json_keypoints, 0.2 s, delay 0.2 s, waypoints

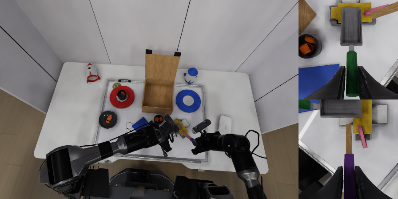R 197 -226 155, 14 30 -94, 62 -77 -15, 12. L 217 -84 135, 24 -31 -92, -78 -62 1, 14. Camera 63 -20 876, 40 2 -92, 9 -100 1
{"right": {"points": [180.2, -262.6, 267.7, 187.4, -213.7, 157.2, 207.3, -238.8, 152.1]}, "left": {"points": [188.7, -47.7, 246.1, 203.8, -95.0, 135.5, 230.3, -73.9, 135.3]}}

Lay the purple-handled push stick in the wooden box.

{"right": {"points": [180.4, -263.1, 266.8, 191.4, -218.9, 155.3, 203.7, -234.4, 152.2]}, "left": {"points": [217.2, -40.1, 284.7, 249.7, -78.7, 175.4, 262.3, -63.1, 175.4]}}
